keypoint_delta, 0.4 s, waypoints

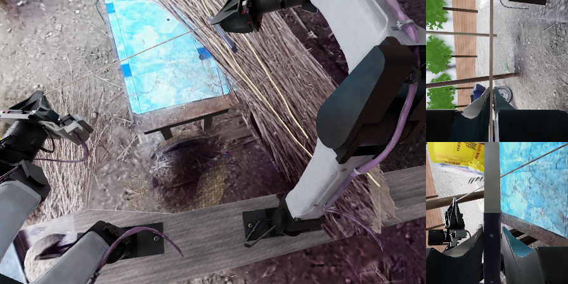R 35 350 405, -82 50 26, 53 84 7, 21. L -363 418 238, 13 19 97, 15 97 -21, 3. Camera 532, 6 95 31, 100 -6 0

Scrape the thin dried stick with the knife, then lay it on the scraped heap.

R500500500511518501489482499 L458483491466530492461541494
